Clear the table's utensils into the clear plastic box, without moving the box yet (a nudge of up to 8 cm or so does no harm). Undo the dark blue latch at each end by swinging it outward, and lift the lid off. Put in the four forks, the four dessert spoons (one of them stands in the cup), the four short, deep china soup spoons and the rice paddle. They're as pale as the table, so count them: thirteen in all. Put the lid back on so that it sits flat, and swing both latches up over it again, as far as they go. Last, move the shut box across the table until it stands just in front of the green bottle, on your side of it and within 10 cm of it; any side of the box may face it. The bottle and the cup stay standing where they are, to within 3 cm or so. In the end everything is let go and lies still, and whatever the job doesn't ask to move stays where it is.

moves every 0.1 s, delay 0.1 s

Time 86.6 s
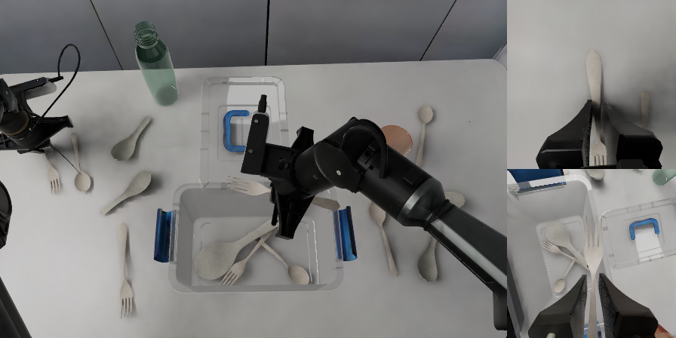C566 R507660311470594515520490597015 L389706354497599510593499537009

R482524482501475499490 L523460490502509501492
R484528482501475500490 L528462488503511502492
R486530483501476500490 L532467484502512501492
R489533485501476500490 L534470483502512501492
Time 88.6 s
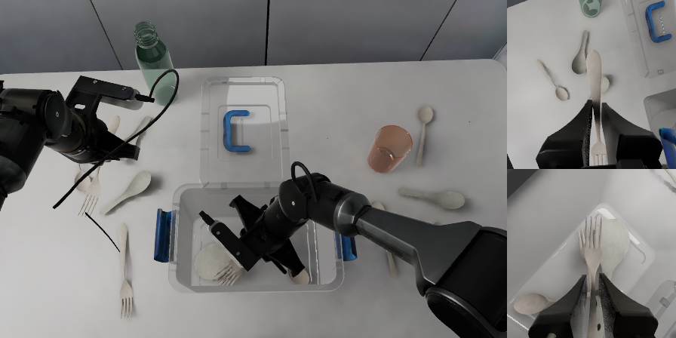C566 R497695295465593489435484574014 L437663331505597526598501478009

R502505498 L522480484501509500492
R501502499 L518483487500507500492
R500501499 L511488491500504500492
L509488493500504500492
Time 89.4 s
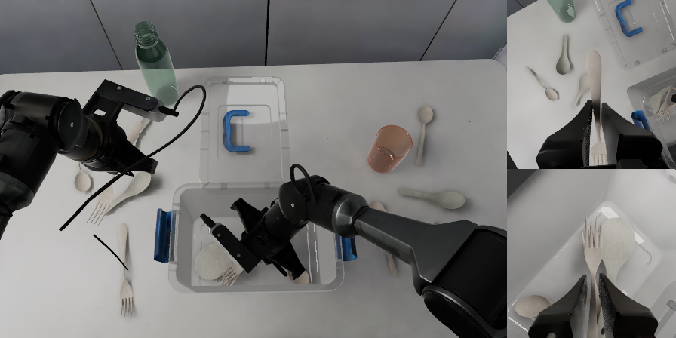C566 R497697294466593488435486574014 L447657325508596525594501466009

L507487496502503500492
L507487495501503500492
L505489496
L503490497
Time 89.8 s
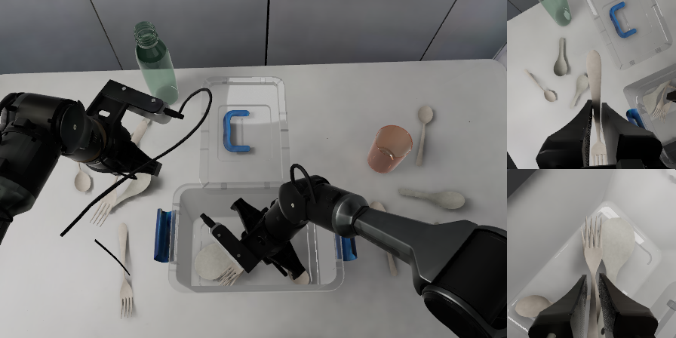C566 R497697294466593488435486574014 L449656324509596526593501464009

L502492498
L501492499
L501492499
L501492499
L501493499
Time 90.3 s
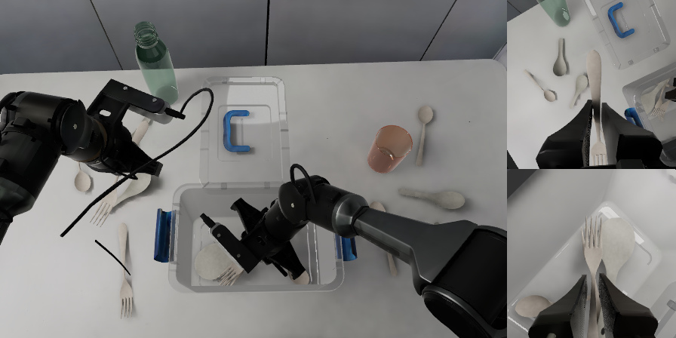C566 R497697294466593488435486574014 L449655324509596526593501463009

L501496499
hold
hold
hold
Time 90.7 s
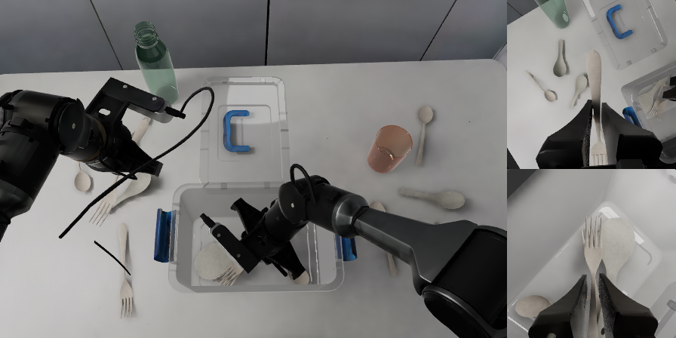C566 R497697294466593488435486574014 L450654323509596526593501463009

hold
R500500500500500500516
R500500500500500500516
R500500500500500500513
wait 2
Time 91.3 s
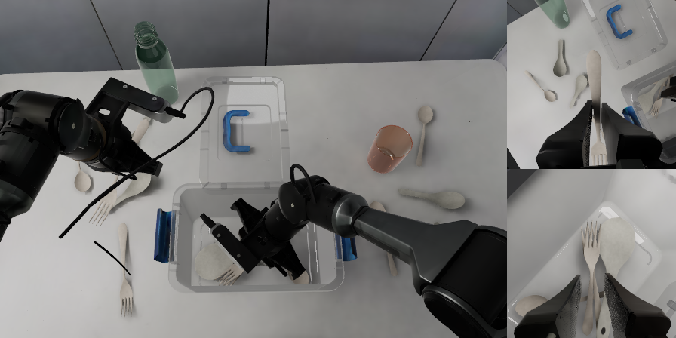C566 R497697294466593488435486574029 L450653323509596526593501463009

hold
hold
R500485500
R501470500
R500457501
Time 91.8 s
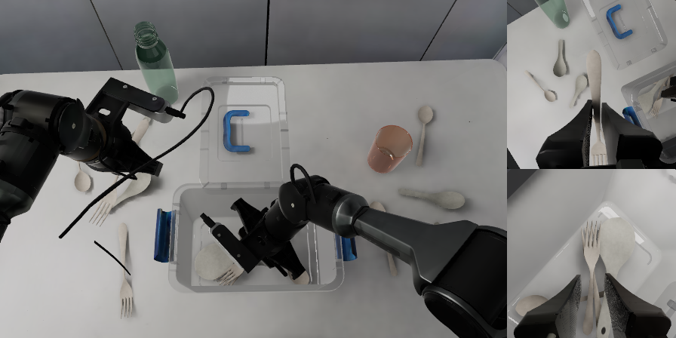C566 R497696294466593488435486575029 L450653323509596526593501463009

R500461502
R503460503501499500506
R506458503501499500506
R507452504
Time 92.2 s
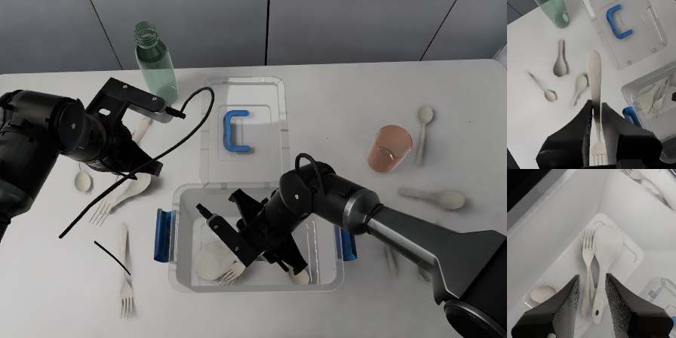C566 R497684294465593487435486575034 L450653323509596526593501463009

R506461505
R514465510501506499500
R522466515501512498500
R526465518502515498500
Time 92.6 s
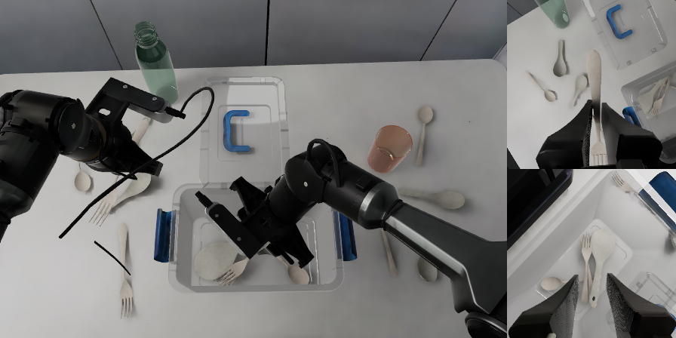C566 R499673295465593488436486576035 L450653323509596526593501463009

R528470520502519497500
R529476520502522497500
R533482523501524496500 L512502494501503499492
R536485525501525496500 L524504487501506499492
